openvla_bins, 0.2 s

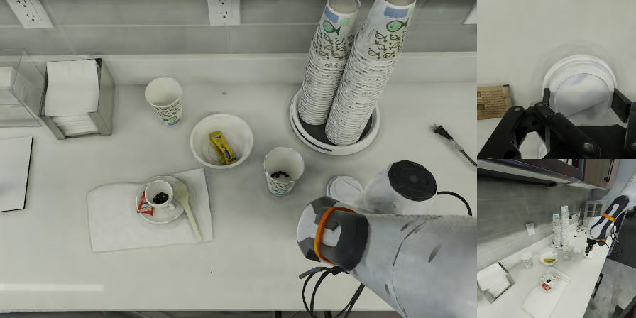R 244 179 869, 0 44 90, -100 0 0, 74. Camera 893, -1 -45 -89

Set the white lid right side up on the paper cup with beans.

125 108 95 128 128 128 97
